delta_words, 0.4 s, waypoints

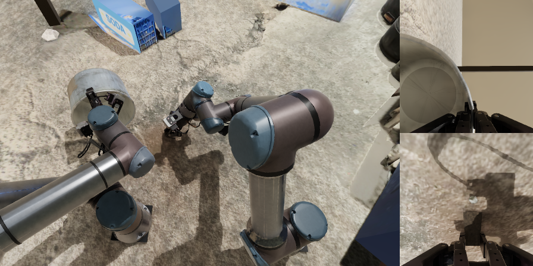R -143 891 550, -54 84 -11, 24 3 -97, 27. L -403 639 576, -51 2 86, -1 -100 2, 4. Camera 944, 1 85 53, 100 -1 0

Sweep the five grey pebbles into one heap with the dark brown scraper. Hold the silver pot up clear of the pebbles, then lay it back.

R right 24 down 5 away 6 tipaway 0 close 26 L right 0 close 4
